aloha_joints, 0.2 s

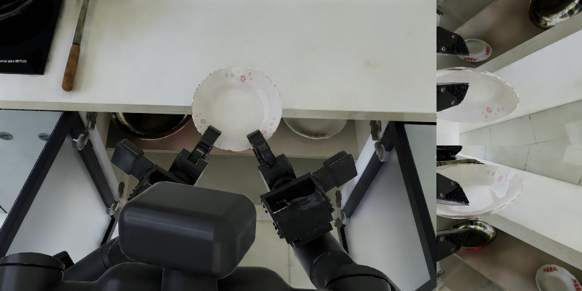R joints 4 -35 28 -155 -93 -16 -71, 400 -95 417, 84 28 -47, -35 -38 -86, 6. L joints -13 24 -53 -145 75 -23 79, 403 0 417, 84 -30 -46, 33 -39 86, 7. Camera -124 -40 1323, 49 2 -87, 5 -100 0
[-0.219, 0.413, -0.919, -2.532, 1.318, -0.399, 1.376, 0.08, 0.066, -0.603, 0.482, -2.711, -1.618, -0.287, -1.233, 0.08]

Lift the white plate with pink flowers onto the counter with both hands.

[-0.332, 0.327, -0.836, -2.449, 1.425, -0.348, 1.449, 0.00, -0.096, -0.552, 0.416, -2.625, -1.758, -0.242, -1.319, 0.00]
